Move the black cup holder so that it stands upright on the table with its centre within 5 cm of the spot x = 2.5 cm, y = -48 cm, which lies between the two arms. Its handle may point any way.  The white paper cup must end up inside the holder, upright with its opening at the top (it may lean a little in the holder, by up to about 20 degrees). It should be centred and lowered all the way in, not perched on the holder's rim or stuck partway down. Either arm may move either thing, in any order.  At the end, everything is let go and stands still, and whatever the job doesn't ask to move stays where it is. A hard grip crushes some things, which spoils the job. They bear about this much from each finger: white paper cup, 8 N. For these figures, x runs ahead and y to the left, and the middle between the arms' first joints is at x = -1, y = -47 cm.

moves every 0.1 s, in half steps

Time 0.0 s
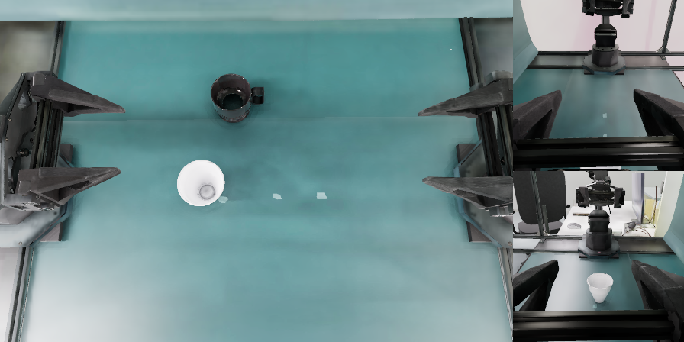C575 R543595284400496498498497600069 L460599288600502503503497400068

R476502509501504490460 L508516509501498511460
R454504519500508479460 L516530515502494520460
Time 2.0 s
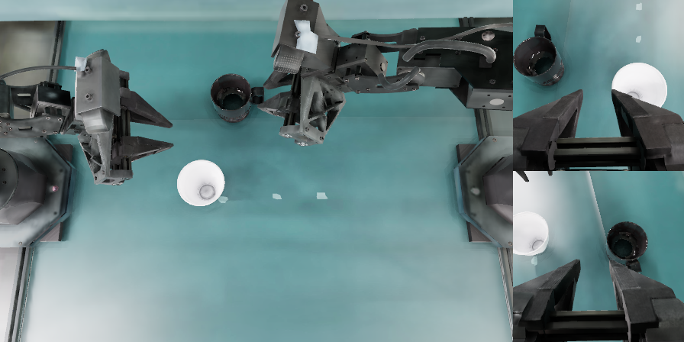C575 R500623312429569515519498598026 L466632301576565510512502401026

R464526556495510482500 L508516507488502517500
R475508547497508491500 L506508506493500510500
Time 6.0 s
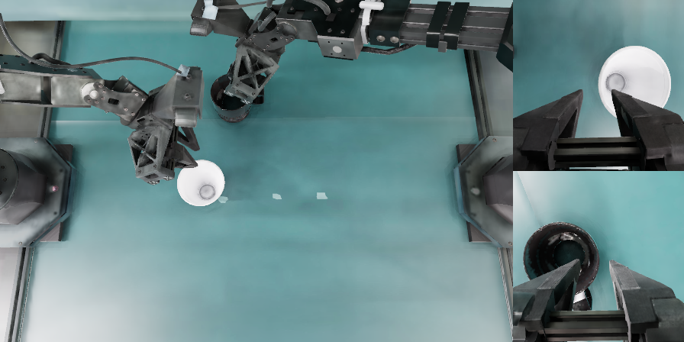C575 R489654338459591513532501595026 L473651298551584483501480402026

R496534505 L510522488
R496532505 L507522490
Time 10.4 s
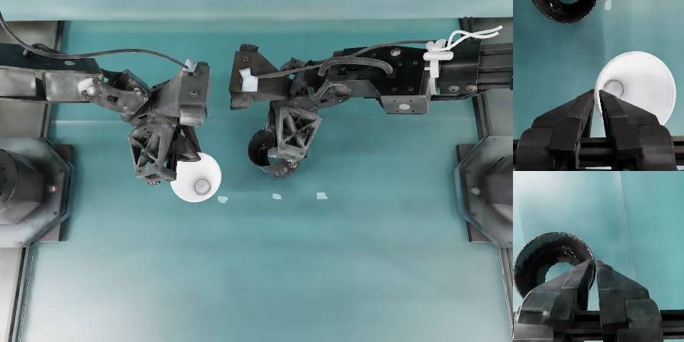C575 R503651310459591505513500599002 L475644296549585482499480402002

R509512442500492500499 L501460503
R507508463 L501470503
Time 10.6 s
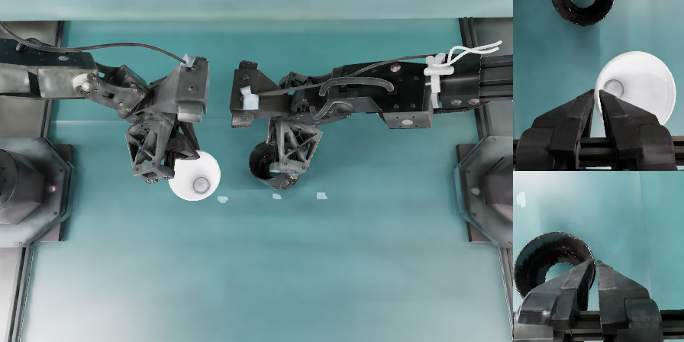C575 R503652305459591504510500599002 L475641296549585482499480402002

R503514476500496500499 L501472503
R500520485 L501474503
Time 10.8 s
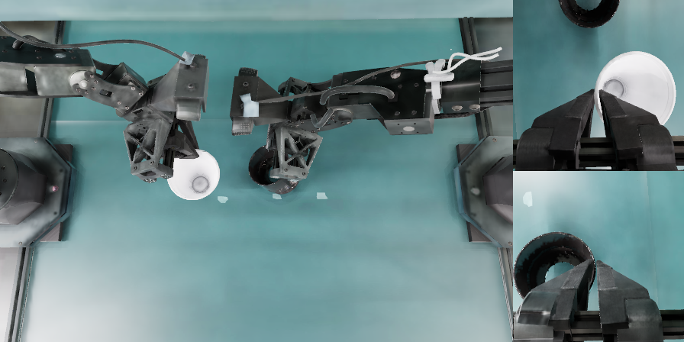C575 R502652304458591504509500600002 L475640296549585482499480402002

R500526487498496499499 L503472503
R502532488 L501476503
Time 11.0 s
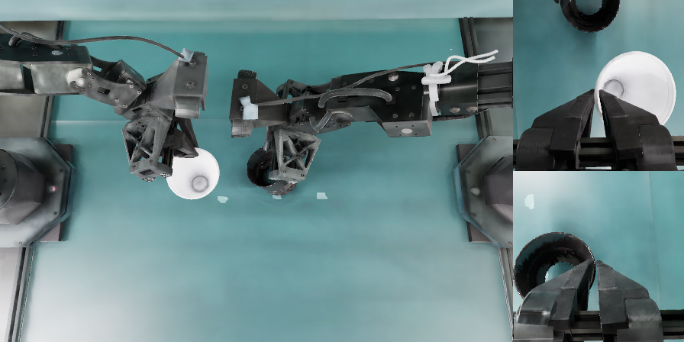C575 R502653303457590504509500600002 L475638296549585482499480402002

R504530489 L503478505
R505530489499496496499 L501478503
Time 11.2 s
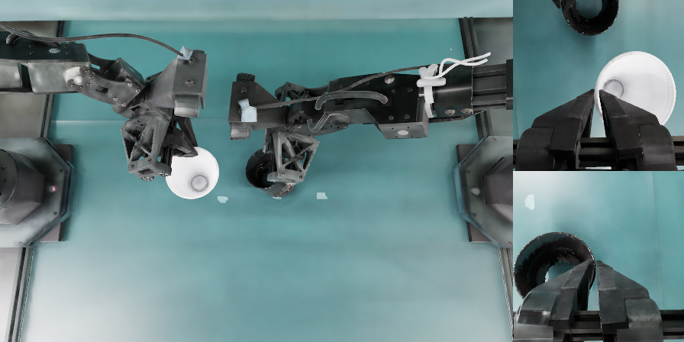C575 R501655303457590503508500600002 L475637296549585482499480402002

R507530492499496496499 L503476503
R509534492499496496499 L503474503
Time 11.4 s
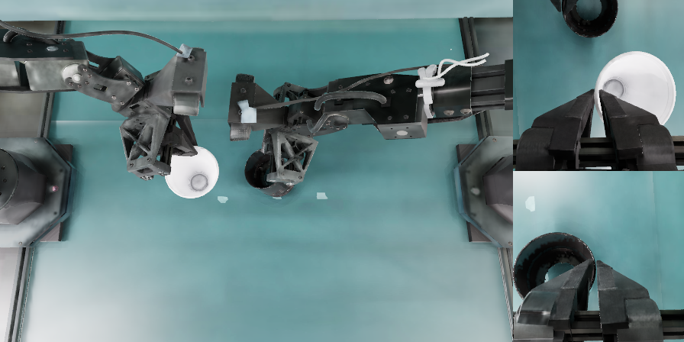C575 R500655303456590503507500600002 L475636296549585482499480402002

R511538493500496494499 L501478503
R515536492499498491499 L501484503
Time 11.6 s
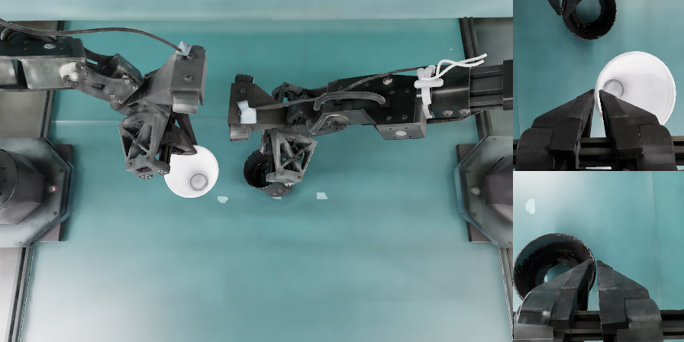C575 R500655303455589503507500600002 L475635296549585482499480402002

R517536493499498491499 L501486503
R518534489497498491499 L501488503
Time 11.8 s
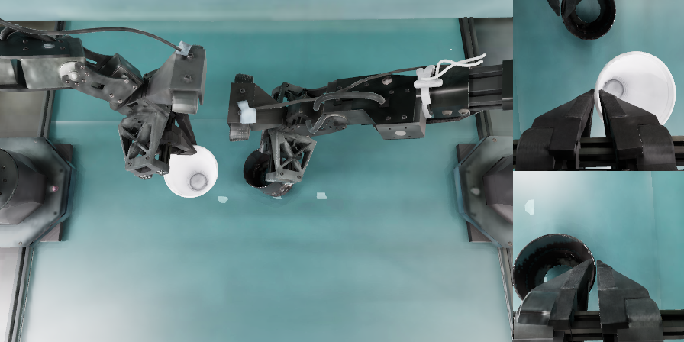C575 R500655303455589503507500600002 L475635296549585482499480402002

R518534489499498491499 L503488503
R518534491499498491499 L503490503
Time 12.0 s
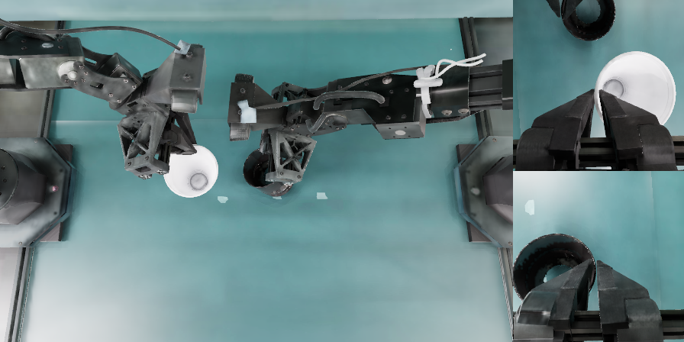C575 R500655304454589503507500600002 L475635296549585482499480402002

R518532489499498491499 L501492503
R518534489497498489499 L501494503
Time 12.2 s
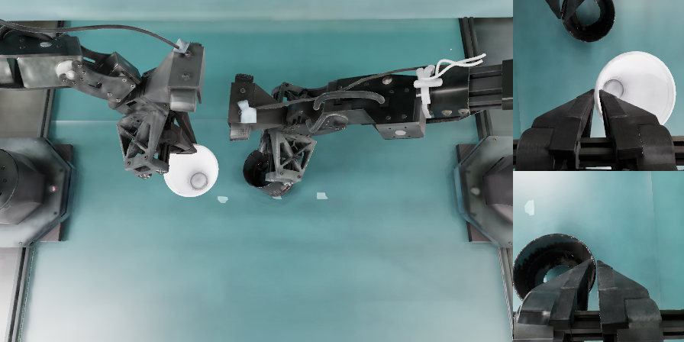C575 R500655304454589503507500600002 L475634296550585482499480402002

R518534489497498489499 L501496503
R518534489499498489499
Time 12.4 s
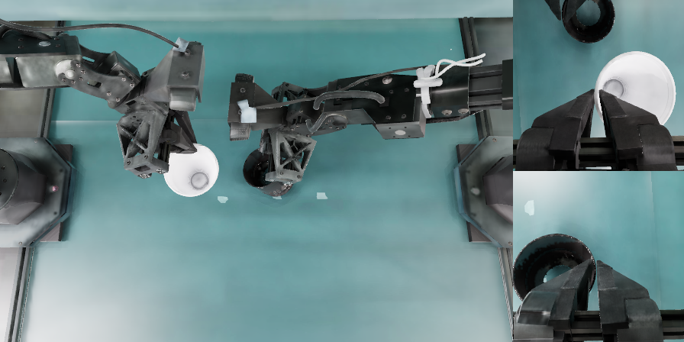C575 R500655304454589503507500600002 L475634296550585482499480402002

R518532489499498491499
R518534489499498489499
R518532489497498489525
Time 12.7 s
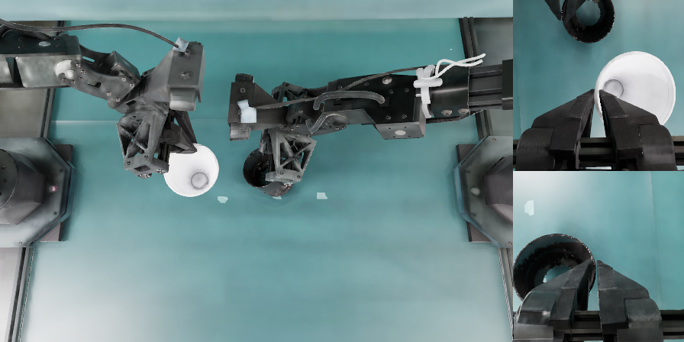C575 R500656304455589503507500600005 L475634296550585482499480402002

R518532489497498491525
R516526488499498491517
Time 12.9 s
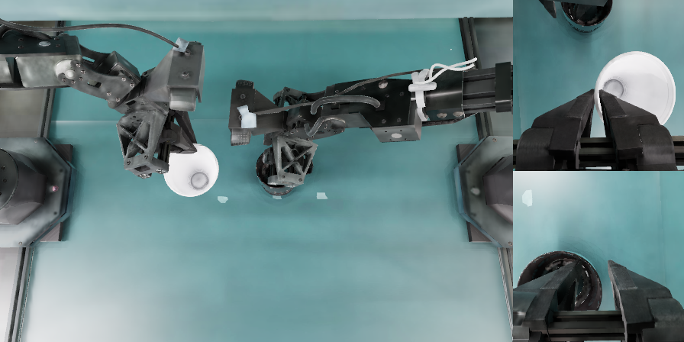C575 R501658303458591502506500600024 L475634296550585482499480402002

R506510494
R503504499
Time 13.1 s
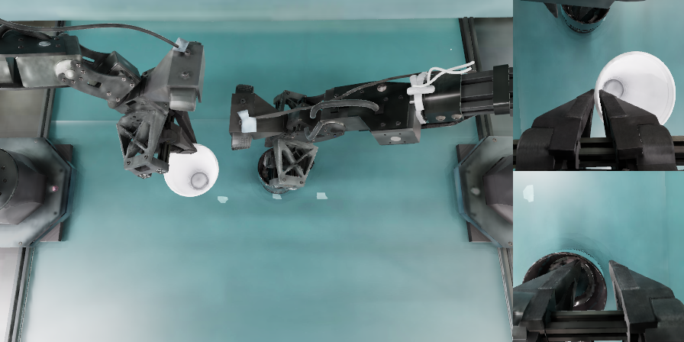C575 R502659302459591502505500600026 L475634296550585482499480402002

hold
hold
R512476502
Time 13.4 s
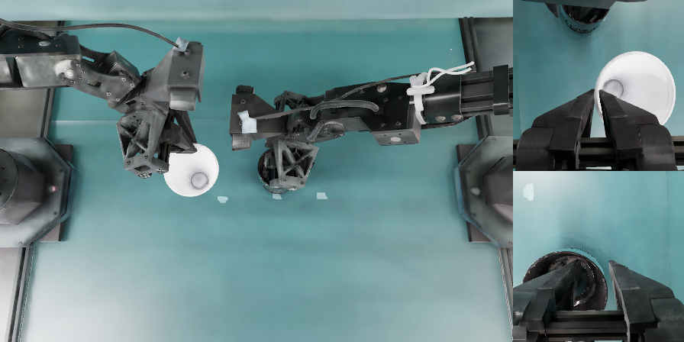C575 R502660302459591502505500600026 L475634296550585482499480402002

R523452501
R536430499
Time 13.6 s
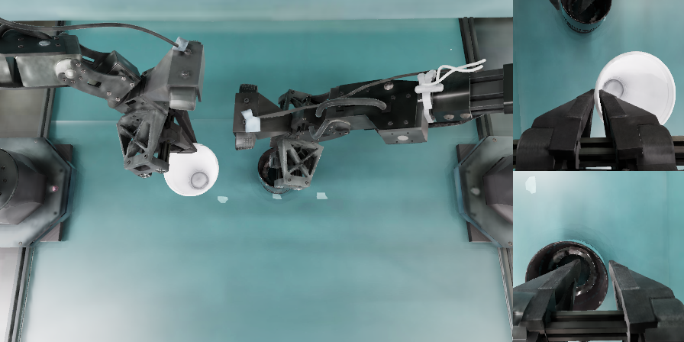C575 R505656301460592502505500600026 L475634296550585482499480402002

R547424498
R549432496
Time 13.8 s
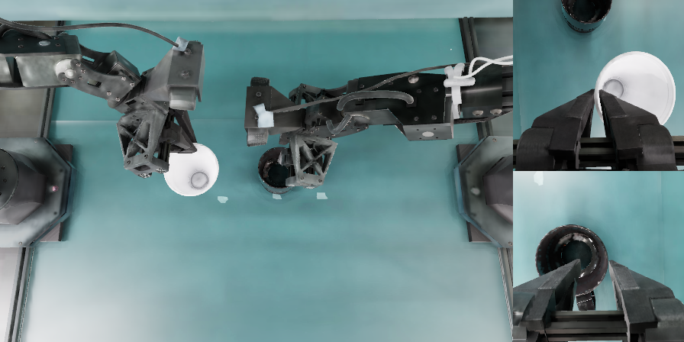C575 R509651300460592502505500600026 L475634296550585482499480402002

R556438496 L512500502
R562446496 L524500505
